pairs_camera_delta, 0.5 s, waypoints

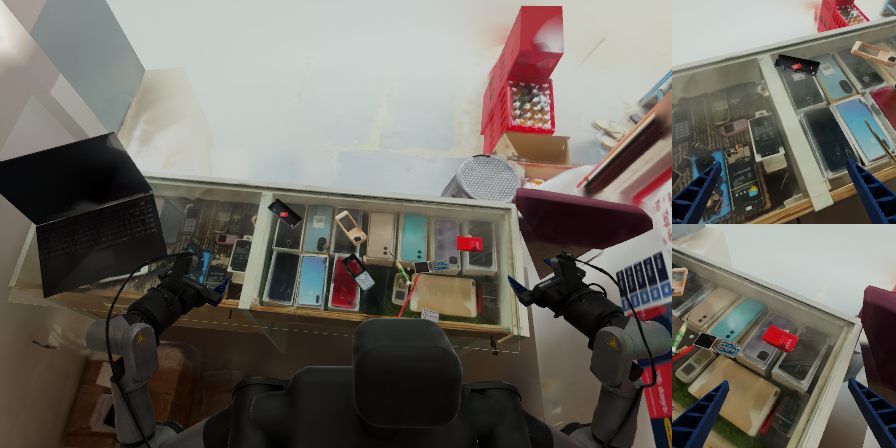R 483 118 1022, -29 -39 87, 91 -40 12, 101. L -325 125 1047, 34 -39 85, 91 36 -20, 101. Camera 1172, -2 -43 -90

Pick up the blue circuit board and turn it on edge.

R: position x=-78 y=-5 z=+59 rotation rx=-9.9 ry=+4.3 rz=-26.8 grip=-17
